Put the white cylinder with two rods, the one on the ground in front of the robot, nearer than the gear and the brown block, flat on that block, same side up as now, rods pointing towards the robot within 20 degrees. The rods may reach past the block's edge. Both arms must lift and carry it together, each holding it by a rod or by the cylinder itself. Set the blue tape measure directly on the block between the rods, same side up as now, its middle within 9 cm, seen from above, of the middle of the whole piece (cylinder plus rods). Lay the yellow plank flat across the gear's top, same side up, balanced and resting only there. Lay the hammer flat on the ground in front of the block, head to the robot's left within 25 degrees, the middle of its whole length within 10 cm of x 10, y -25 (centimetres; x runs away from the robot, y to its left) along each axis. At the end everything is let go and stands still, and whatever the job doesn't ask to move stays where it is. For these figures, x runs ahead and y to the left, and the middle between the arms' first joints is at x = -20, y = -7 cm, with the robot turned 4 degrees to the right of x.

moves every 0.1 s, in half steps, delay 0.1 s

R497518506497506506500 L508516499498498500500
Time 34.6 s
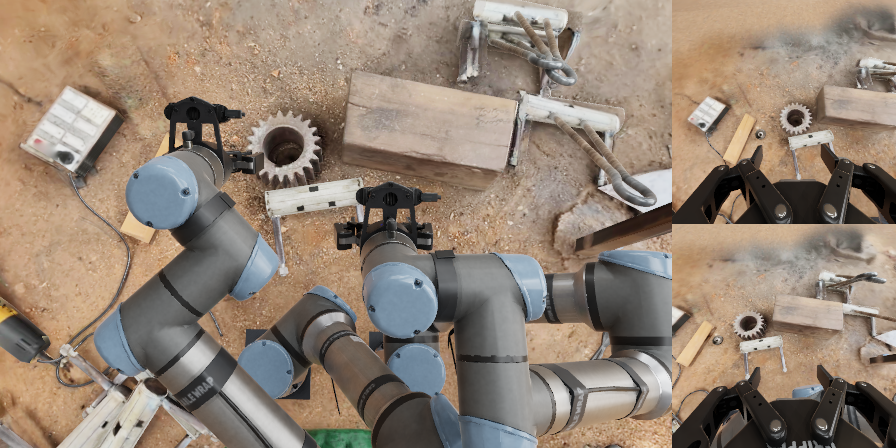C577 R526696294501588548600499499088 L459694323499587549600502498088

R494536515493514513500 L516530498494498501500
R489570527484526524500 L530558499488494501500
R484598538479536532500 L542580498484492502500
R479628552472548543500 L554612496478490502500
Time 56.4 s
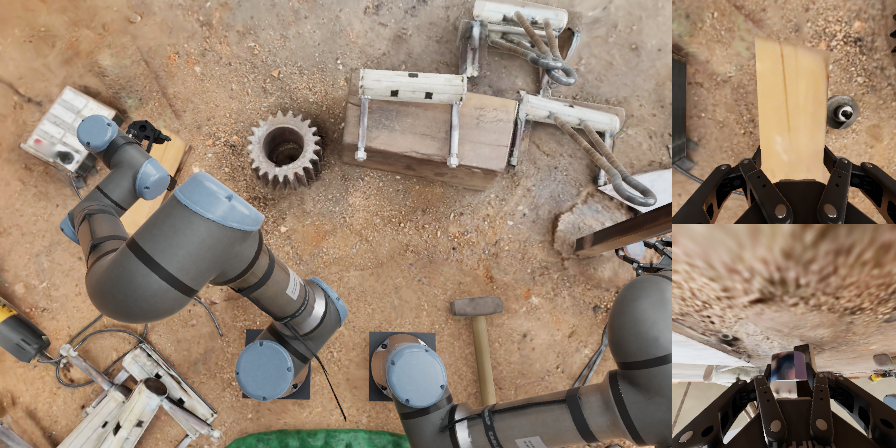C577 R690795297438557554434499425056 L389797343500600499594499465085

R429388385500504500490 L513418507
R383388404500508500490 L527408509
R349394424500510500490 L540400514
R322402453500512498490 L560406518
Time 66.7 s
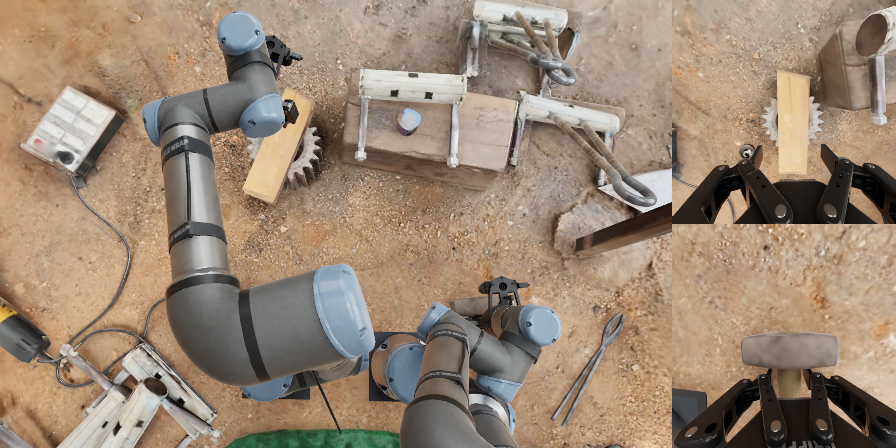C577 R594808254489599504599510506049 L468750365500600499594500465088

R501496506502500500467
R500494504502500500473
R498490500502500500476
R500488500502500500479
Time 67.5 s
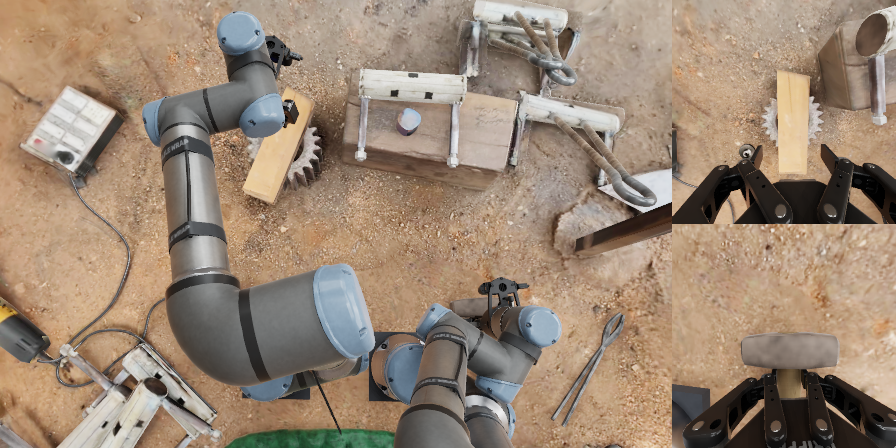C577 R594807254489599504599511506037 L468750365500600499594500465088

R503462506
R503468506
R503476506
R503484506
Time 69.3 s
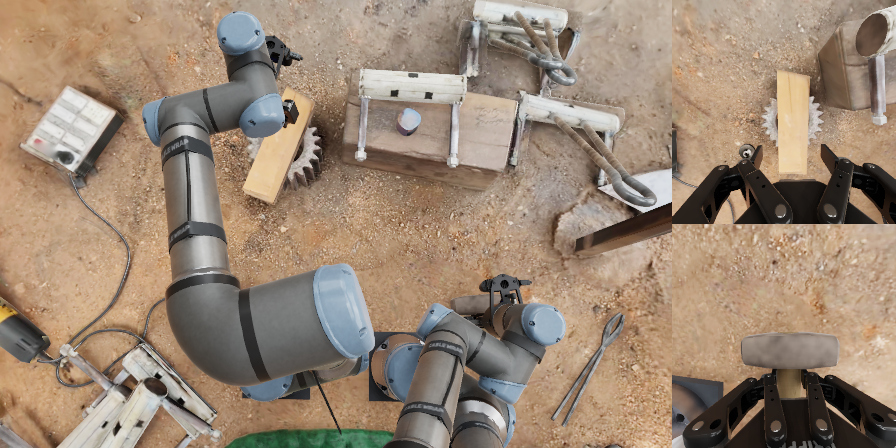C577 R592800256489599505599510509037 L468750365500600499594500465088

R376464622500440500490
R354476642500426500490
R339492650500418500490
R331504651500412500490
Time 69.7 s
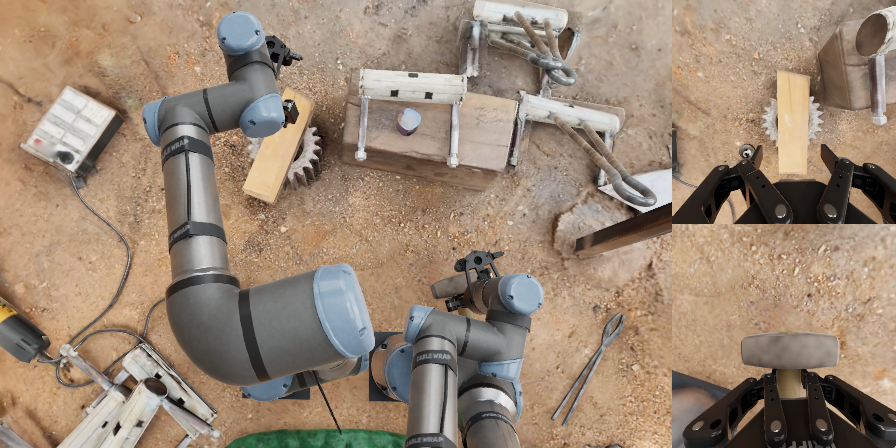C577 R580796269488599502594510531037 L468750365500600499594500465088

R326508645500410500490
R323510636500408500490
R324506623500404500490
R325502613500402500490
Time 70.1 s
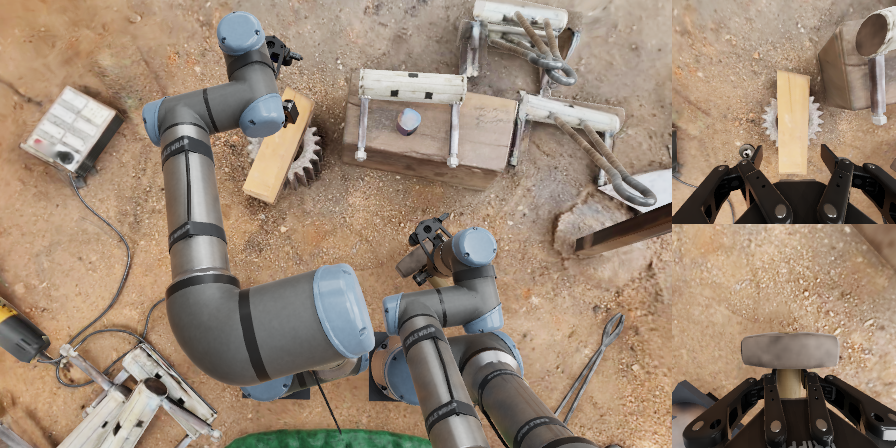C577 R560796287488599498577511563037 L468750365500600499594500465088

R330496601500400500490
R335492592500400500490
R344492579500400500490
R351492570500400500490
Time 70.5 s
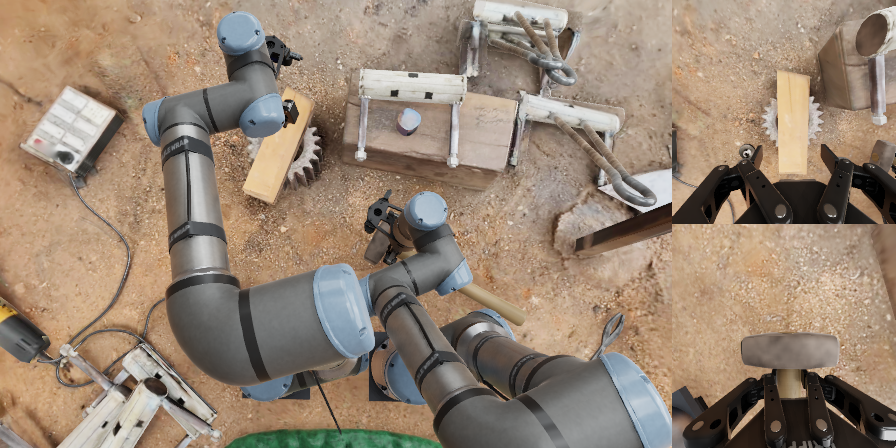C577 R539796300490599493545511589037 L468750365500600499594500465088

R379522553500416500490
R406552542500430500490
R438566527500454500490
R464570518500470500490
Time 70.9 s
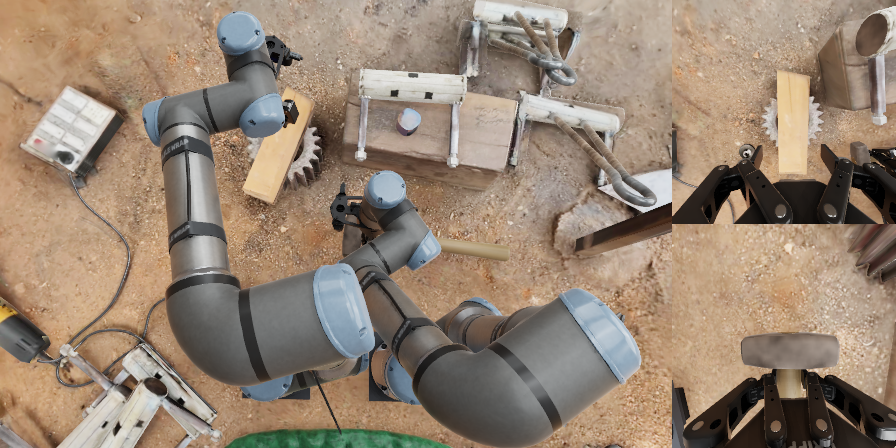C577 R524798307493599490510511599037 L468750365500600499594500465088

R481560510500484500490
R492548505502492500490
R498534500
R500522498
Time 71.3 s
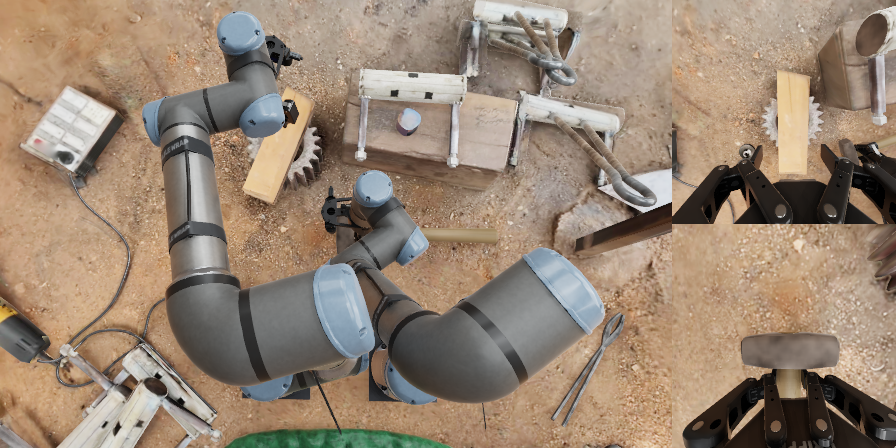C577 R520805309494599490501510599037 L468750365500600499594500465088

R502512498
R502506500
R502504500
hold
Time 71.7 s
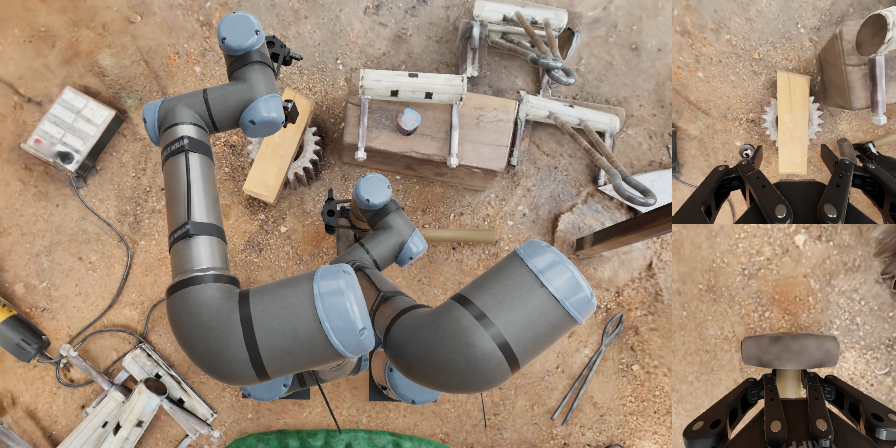C577 R520807309494599490500510600037 L468750365500600499594500465088

hold
hold
hold
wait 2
R500498500498500500522
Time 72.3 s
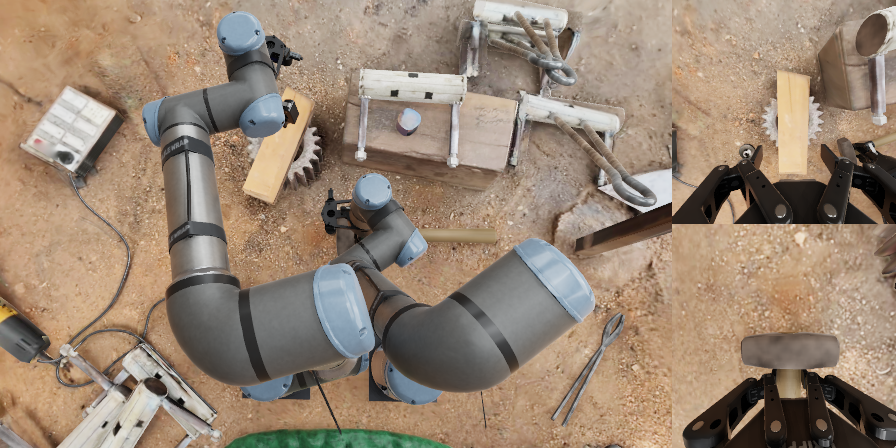C577 R520807309494599490500510600037 L468750365500600499594500465088

R500498500498500500522
R500498500498500500522
R498498500500500500522
R500482502500500500519
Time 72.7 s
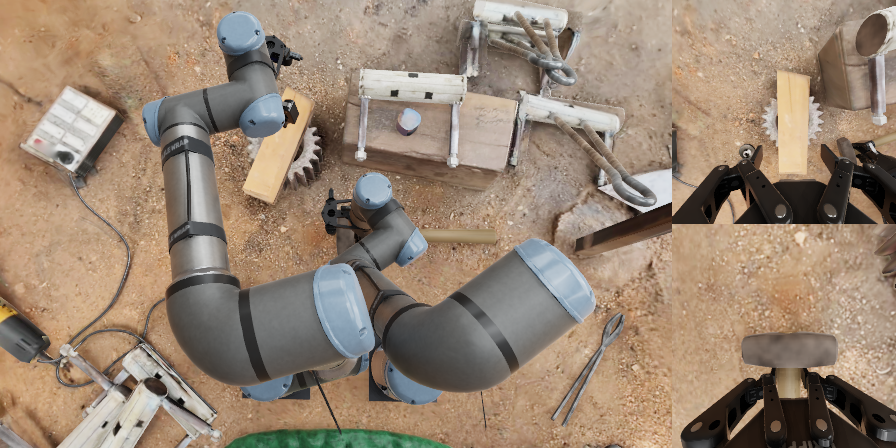C577 R520807309494599490500510599047 L468750365500600499594500465088

R502468502
R504442504
R505422506
R507398509
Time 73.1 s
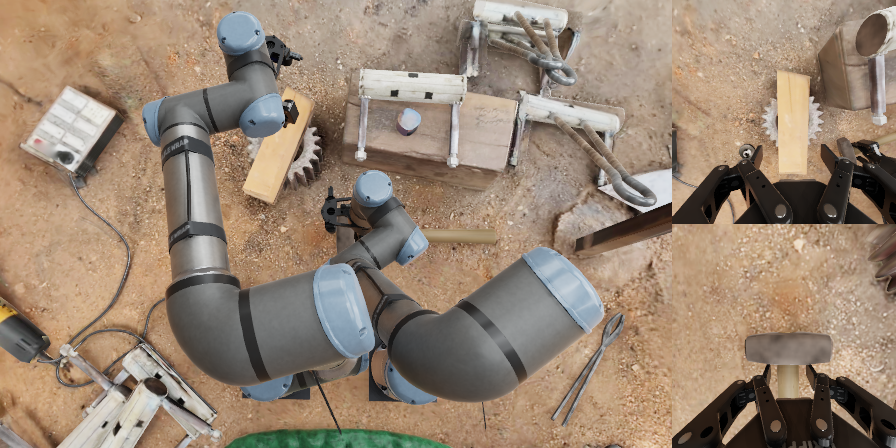C577 R520803309494599490500510599059 L468750365500600499594500465088

R509378511
R509380511
R509388509
R507420505
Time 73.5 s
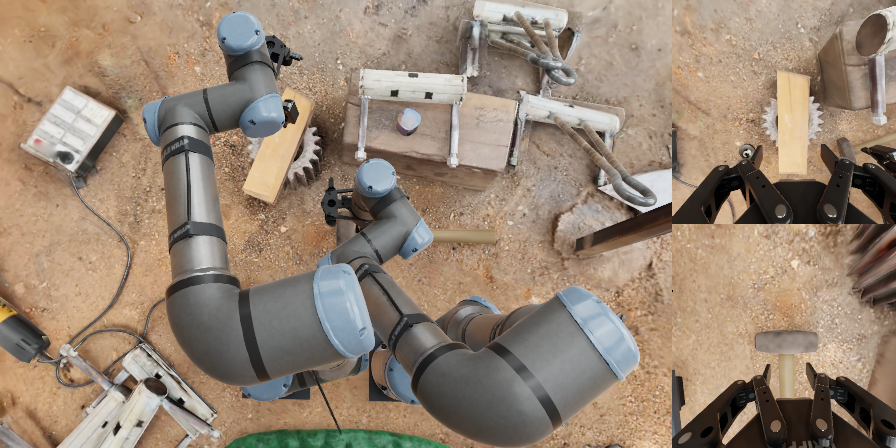C577 R521790311494599490500510599059 L468750365500600499594500465088

R506448503
R504472502
R504488500
R502496500
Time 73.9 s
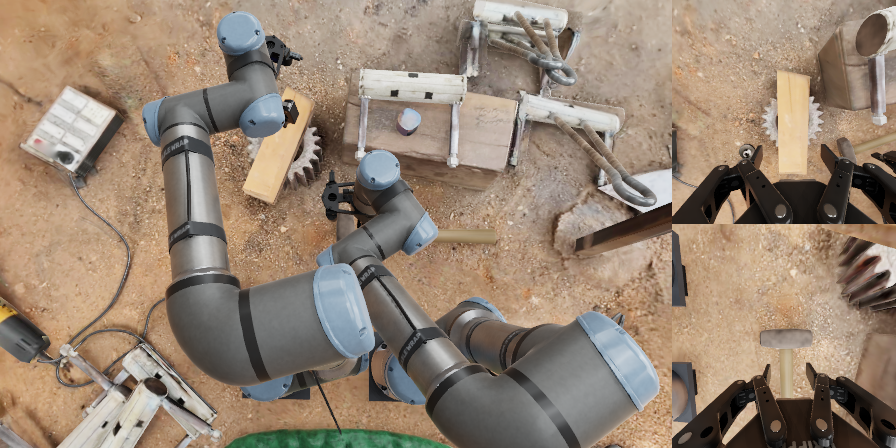C577 R521782311494599490500510599059 L468750365500600499594500465088

hold
hold
hold
hold
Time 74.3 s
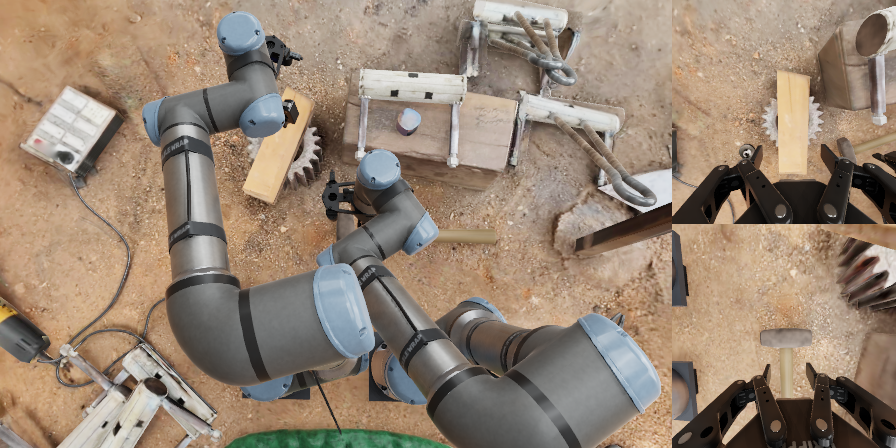C577 R522782311494599490500510599059 L468750365500600499594500465088

hold
hold
hold
hold
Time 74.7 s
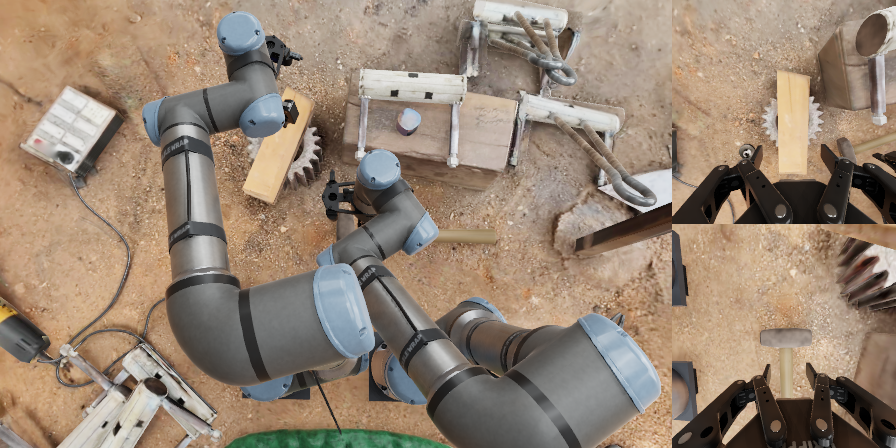C577 R522782311494599490500510599059 L468750365500600499594500465088

hold
hold
hold
hold
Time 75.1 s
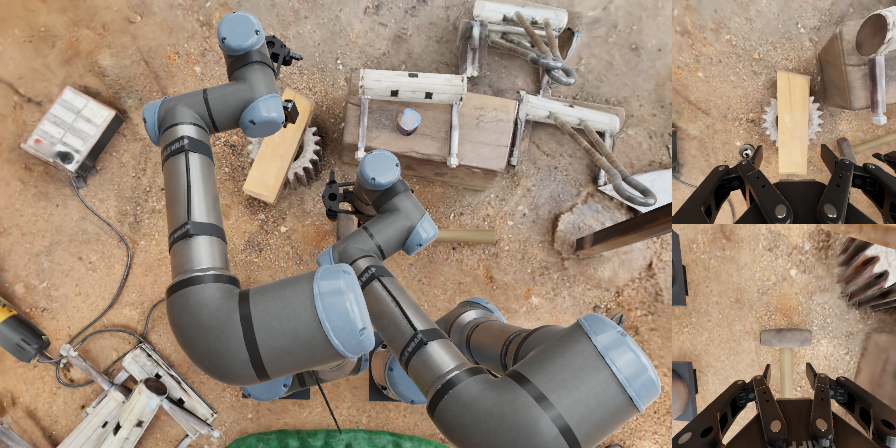C577 R522782311494599490500510599059 L468750365500600499594500465088

hold
hold
hold
hold
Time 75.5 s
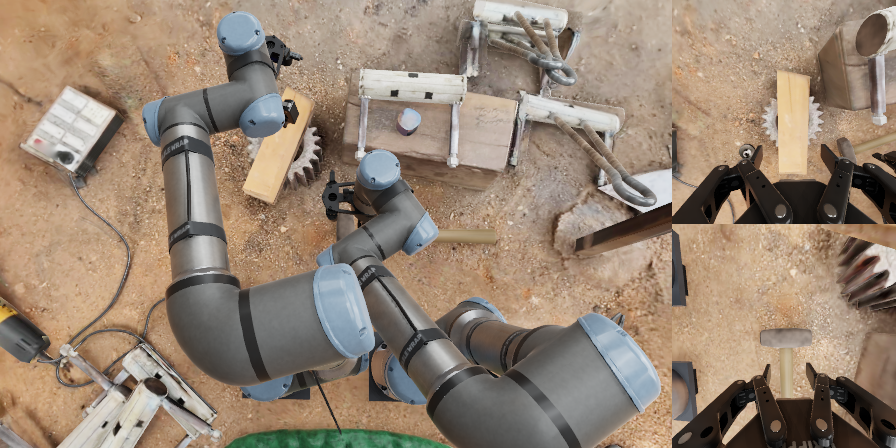C577 R522782311494599490500510599059 L468750365500600499594500465088

done
